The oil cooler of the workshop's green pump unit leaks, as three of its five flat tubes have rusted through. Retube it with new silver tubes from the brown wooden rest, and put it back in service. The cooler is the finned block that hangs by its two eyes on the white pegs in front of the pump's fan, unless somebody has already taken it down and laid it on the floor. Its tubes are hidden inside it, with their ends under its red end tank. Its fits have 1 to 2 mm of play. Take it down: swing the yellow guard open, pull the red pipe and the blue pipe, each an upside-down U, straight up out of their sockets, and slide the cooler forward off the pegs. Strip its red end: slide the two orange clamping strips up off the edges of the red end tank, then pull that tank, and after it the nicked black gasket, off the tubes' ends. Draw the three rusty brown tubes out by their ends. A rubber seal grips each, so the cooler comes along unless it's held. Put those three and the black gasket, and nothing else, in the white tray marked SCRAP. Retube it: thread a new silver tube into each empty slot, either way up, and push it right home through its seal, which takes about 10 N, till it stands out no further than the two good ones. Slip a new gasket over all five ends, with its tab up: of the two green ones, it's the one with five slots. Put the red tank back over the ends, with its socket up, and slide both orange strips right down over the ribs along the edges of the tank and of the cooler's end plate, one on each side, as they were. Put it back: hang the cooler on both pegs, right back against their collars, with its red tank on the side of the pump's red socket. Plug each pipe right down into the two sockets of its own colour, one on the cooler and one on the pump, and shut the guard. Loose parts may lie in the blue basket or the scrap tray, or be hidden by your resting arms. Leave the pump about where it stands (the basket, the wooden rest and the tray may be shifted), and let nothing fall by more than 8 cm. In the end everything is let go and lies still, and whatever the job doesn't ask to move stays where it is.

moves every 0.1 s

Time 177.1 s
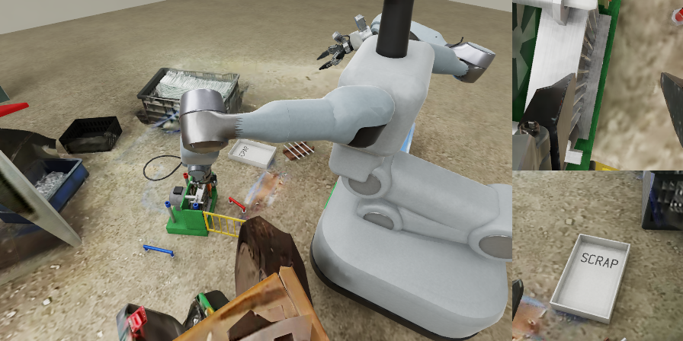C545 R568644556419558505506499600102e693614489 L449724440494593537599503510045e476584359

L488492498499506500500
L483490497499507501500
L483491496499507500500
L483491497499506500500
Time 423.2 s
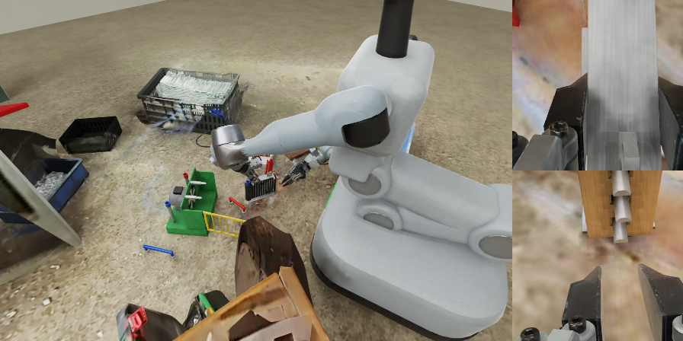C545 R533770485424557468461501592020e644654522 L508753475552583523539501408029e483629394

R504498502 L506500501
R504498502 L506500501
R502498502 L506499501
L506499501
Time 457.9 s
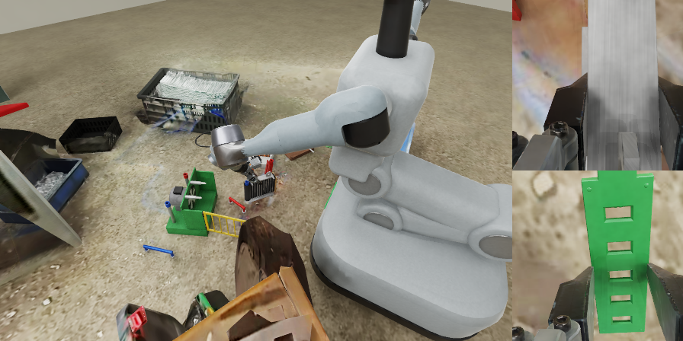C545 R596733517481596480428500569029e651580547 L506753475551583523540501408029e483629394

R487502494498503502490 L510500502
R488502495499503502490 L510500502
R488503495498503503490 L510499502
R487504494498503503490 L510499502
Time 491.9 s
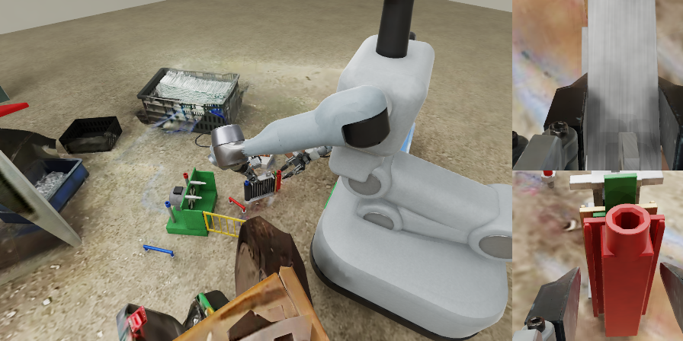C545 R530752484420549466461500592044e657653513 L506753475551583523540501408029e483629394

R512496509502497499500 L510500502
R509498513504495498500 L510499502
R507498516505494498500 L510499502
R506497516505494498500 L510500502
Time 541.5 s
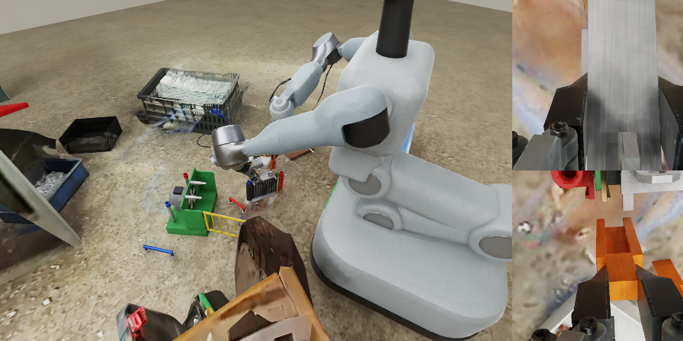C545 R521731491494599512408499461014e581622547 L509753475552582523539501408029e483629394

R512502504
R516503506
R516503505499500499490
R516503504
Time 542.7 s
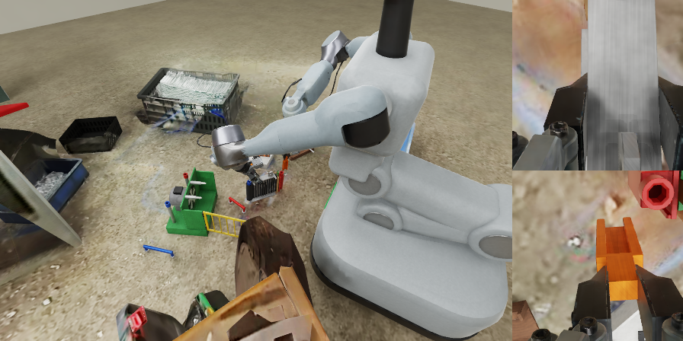C545 R536733493496599510407500462014e591621550 L509753475552582523539501408029e483629394

R508502488
R507503485
R507503485
R508502486
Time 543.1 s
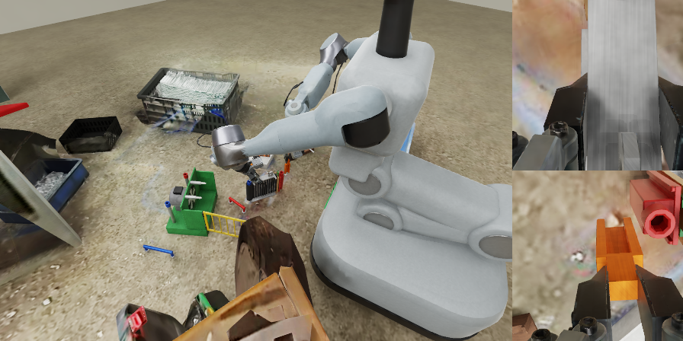C545 R538734488496599511407500463014e589624549 L509753475552582523539501408029e483629394

R508502485e500512495
R507502485e500513494
R506502484
R500502485
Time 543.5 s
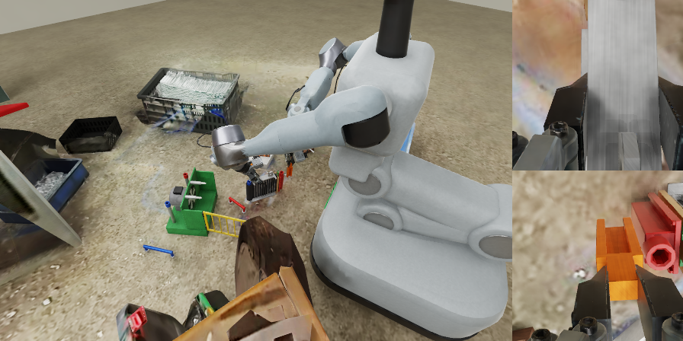C545 R541735483496599511407501463014e588627547 L509753475552582523539501408029e483629394

R496503486
R493504488
R490504493
R487504496
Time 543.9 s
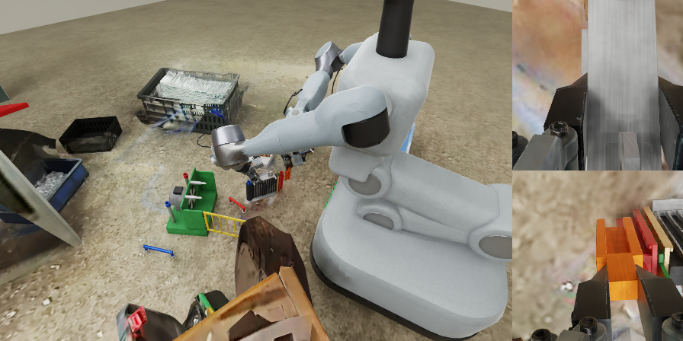C545 R537736478496599510407500462014e583630544 L509753475552582523539501408029e483629394

R486504497e495509493
R487503496e495509493
R487503495
R487503496
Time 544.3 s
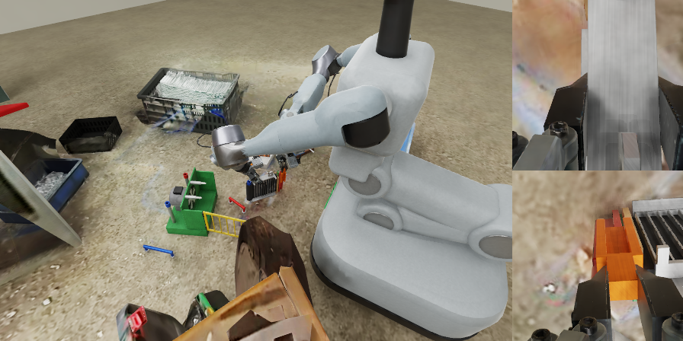C545 R532737476496599510407500462014e580633542 L509753475552582523539501408029e483629394

R491502500
R495501503
R497501504
R498500504
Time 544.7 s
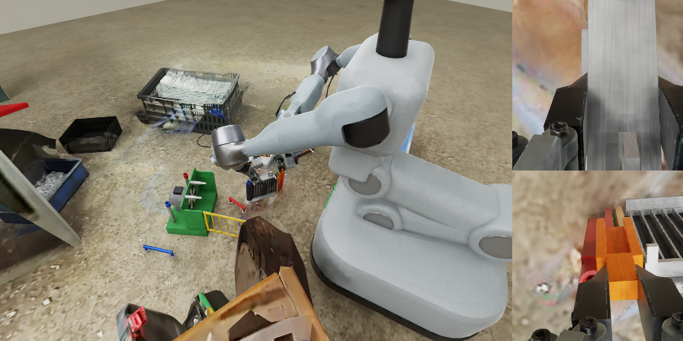C545 R530738476497599510407501462014e579633541 L509753475552582523539501408029e483629394

R498500504
R498500505
R498499504
R498499503
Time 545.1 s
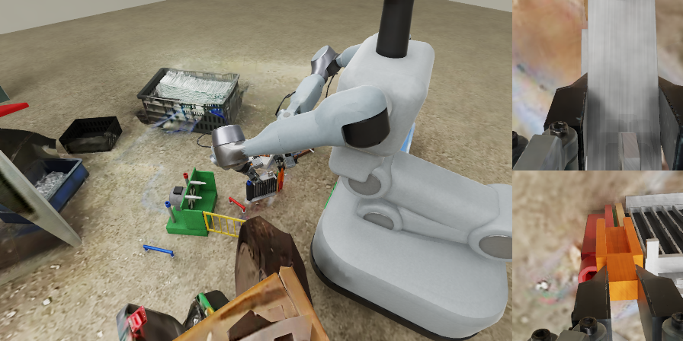C545 R530738477497599510407501462014e579633541 L509753475552582523539501408029e483629394

R500499499
R502499495
R508497498
R513495501
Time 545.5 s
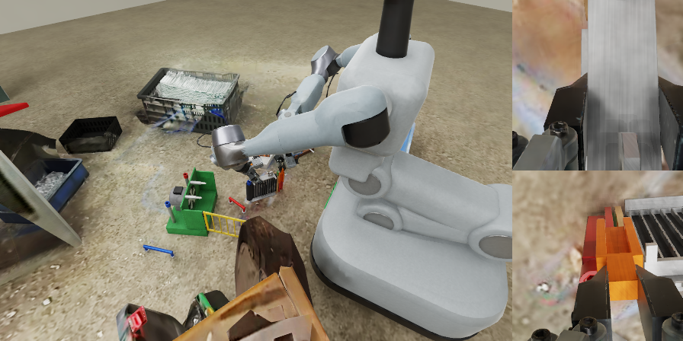C545 R531737476496599510407500463014e580633541 L509753475552582523539501408029e483629394

R515496505
R513495505
R513495506
R513495506
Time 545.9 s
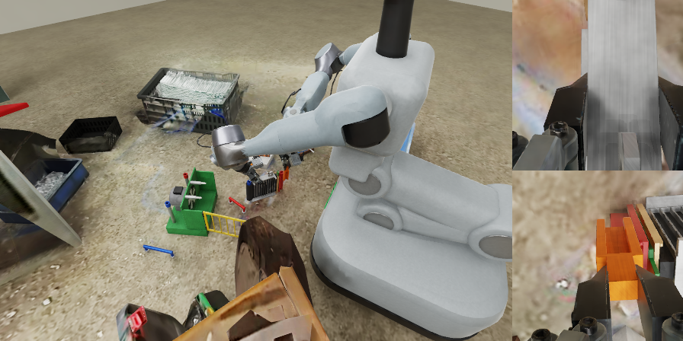C545 R537735478497599510407501463014e584631544 L509753475552582523539501408029e483629394

R512495508
R510494510
R508495509
R502497510
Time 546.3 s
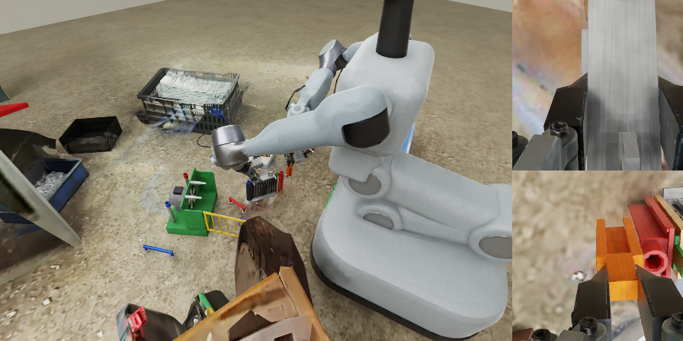C545 R540733482497599510407501463014e588629547 L509753475552582523539501408029e483629394

R497498512
R496498512
R494498512e508498503
R494498514e508498503
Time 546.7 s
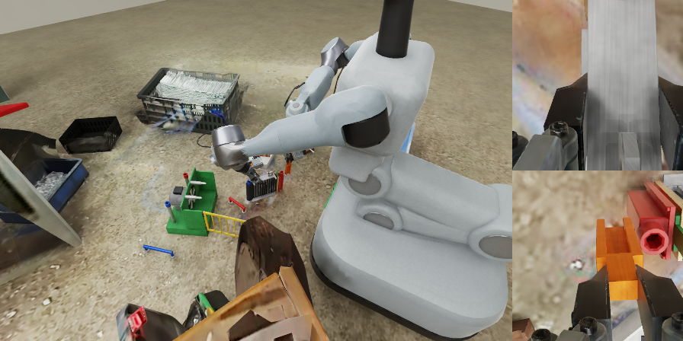C545 R539732485496599510407500462014e590627548 L509753475552582523539501408029e483629394

R496500510
R498501505
R497500500
R496500499
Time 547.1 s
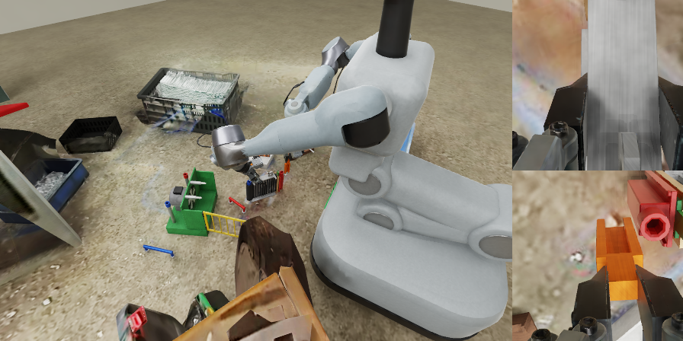C545 R538733488497599510407501463014e592627548 L509753475552582523539501408029e483629394

R496499499
R496499500
R496499500
R500499503
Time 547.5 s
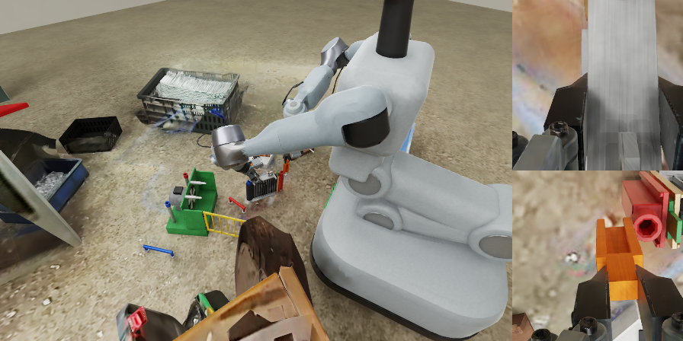C545 R537732487496599510407501463014e591627548 L509753475552582523539501408029e483629394

R503498506
R500497511
R496496512
R493496514
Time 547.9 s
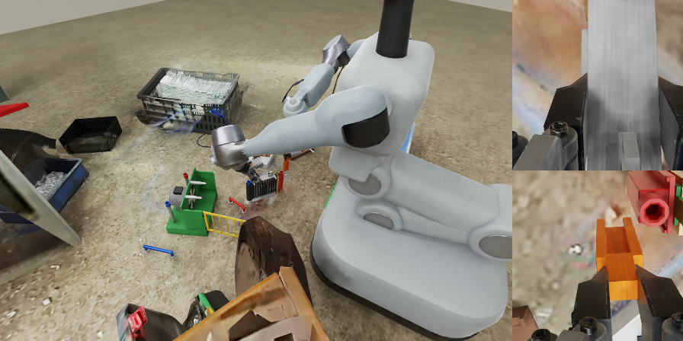C545 R537731491497599510407501462014e592625549 L509753475552582523539501408029e483629394

R490497509
R488498503
R488499499
R491499499
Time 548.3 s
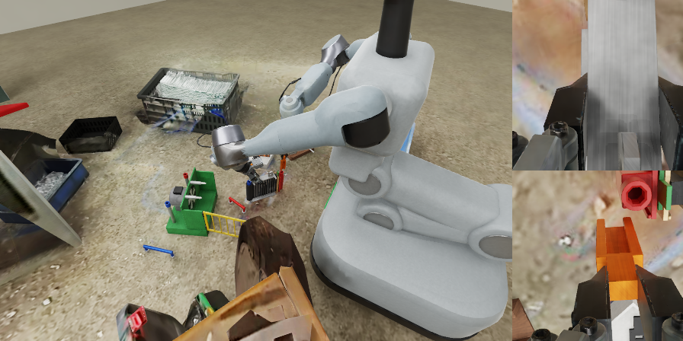C545 R533731492496599510407501462014e591625549 L509753475552582523539501408029e483629394

R492499499
R492500498e489496499
R492500498e489495499
R493500500
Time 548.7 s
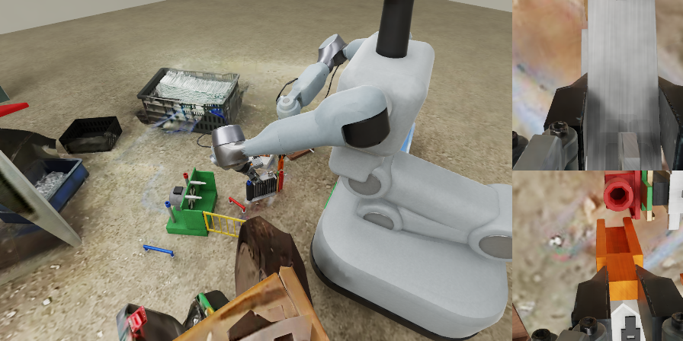C545 R530731491497599510407501462014e587624548 L509753475552582523539501408029e483629394

R495500499
R495500499
R495500499
R496500500
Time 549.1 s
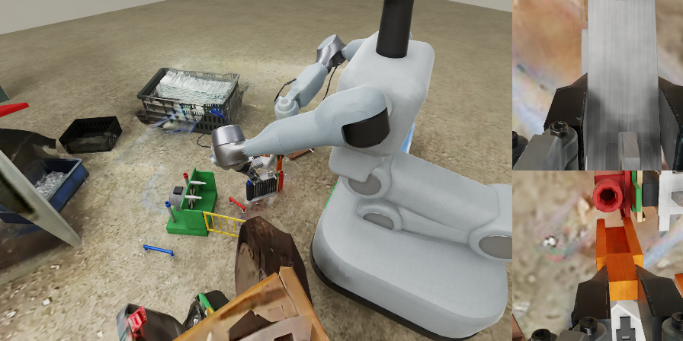C545 R528731490496599510407501462014e585625547 L509753475552582523539501408029e483629394

R496500500
R496500499
R495499498
R495499499e492495499
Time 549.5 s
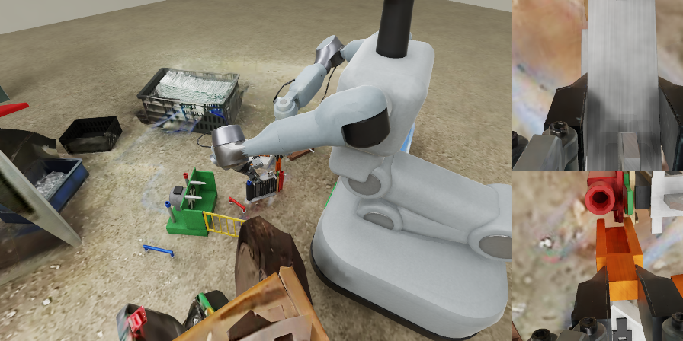C545 R527731489497599510407501462014e584625547 L509753475552582523539501408029e483629394

R494500499e491495499
R495500500
R497502499
R497503499
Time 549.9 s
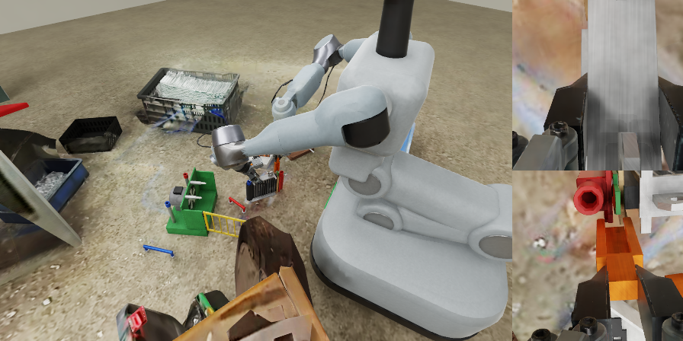C545 R525731488496599510407500462014e582624546 L509753475552582523539501408029e483629394

R498502500
hold
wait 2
R501501500500503500490
R501502500500506500490
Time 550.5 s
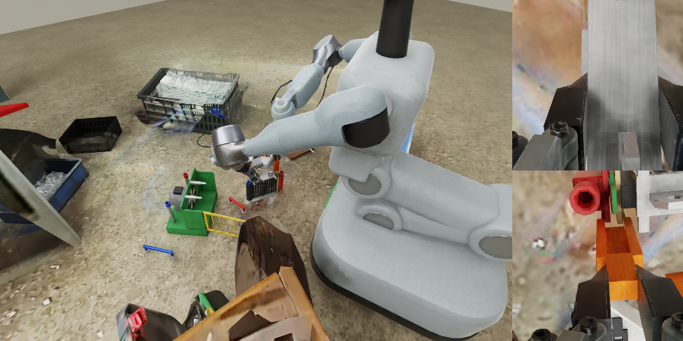C545 R525732488497599511406501465014e581624546 L509753475552582523539501408029e483629394

R501502500500508500490
R500501500500508500490
R500500499500504500490
hold
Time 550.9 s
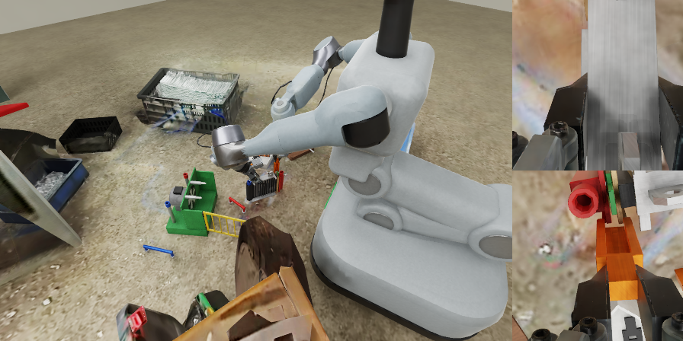C545 R525732488497599511404500473014e582626546 L509753475552582523539501408029e483629394

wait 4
R500500499
hold
R499501499
R499502500
R500503500
R500503501
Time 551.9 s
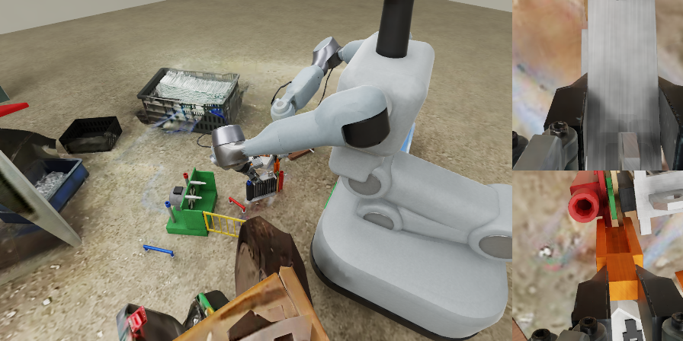C545 R525732488498599511404501473014e581626545 L509753475552582523539501408029e483629394

R499505501
R499506501
R499507501
R500507501
R500507501
R500507501
R500507501
R500507501
R500507501
R500507501
R500507501
R500507501
R500507501
R500507501
R500507501
R500507501
R500505501
R500503501
R500501501
R500499501
hold
R500499501
R499499502
R499499502
R499499502
R500500502
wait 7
R499499500
R499499501
R500501500
R500502500
R500503500
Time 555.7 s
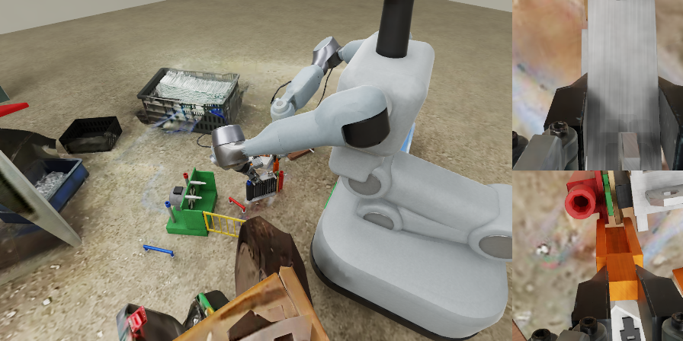C545 R524732488497599511404500473014e581626545 L509753475552582523539501408029e483629394

R501504500
R501505500
R501506499
R501505499
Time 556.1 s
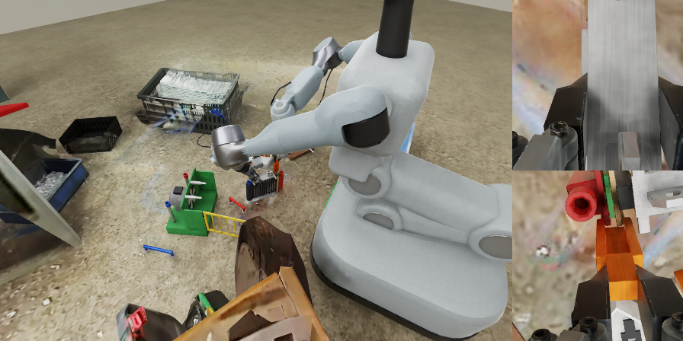C545 R525733488497599511404500473014e581626545 L509753475552582523539501408029e483629394

R501503500
hold
hold
hold
R500503500499498500490
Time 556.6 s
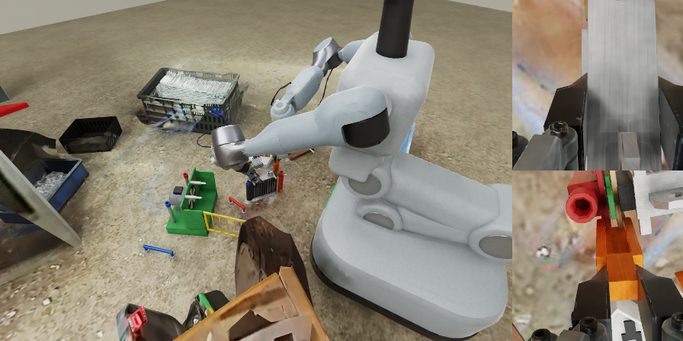C545 R525734488497599511404500473014e581627545 L509753475552582523539501408029e483629394

R500505500499496500490
R500504500
R500504500501498499490
R500504500501497499490
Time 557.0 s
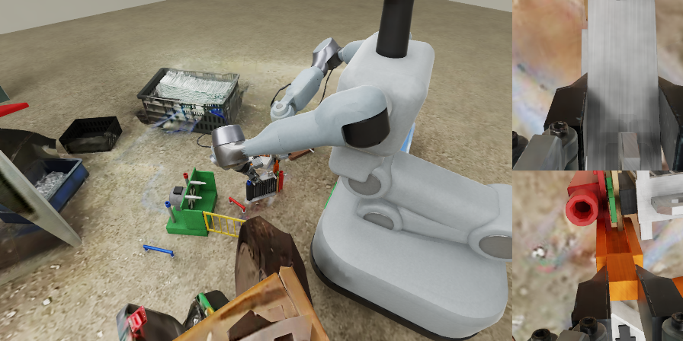C545 R525735488497599510405500469014e581627545 L509753475552582523539501408029e483629394

R500503500
hold
hold
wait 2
R500505500500497500490
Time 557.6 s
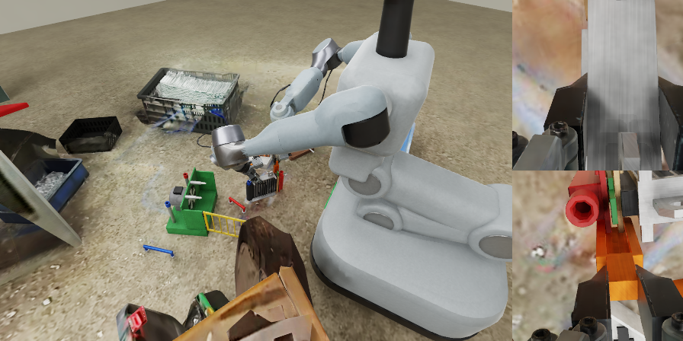C545 R525736488497599510406501466014e581627545 L509753475552582523539501408029e483629394

R500509500500496500490
R500507500
R500507500
R500508500500499500490
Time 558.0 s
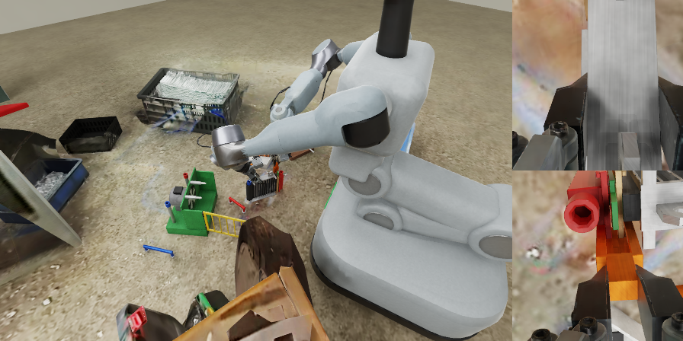C545 R524739488497599510407501463014e580628544 L509753475552582523539501408029e483629394

R501509500
R501508500
R500507500
R500506500
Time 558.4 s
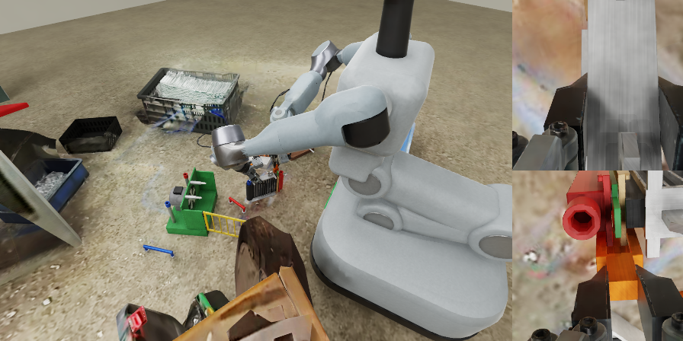C545 R524742488497599510407501463014e580629543 L509753475552582523539501408029e483629394

R500506500
R501506500
R501505500e505507499
R500505500e505507498
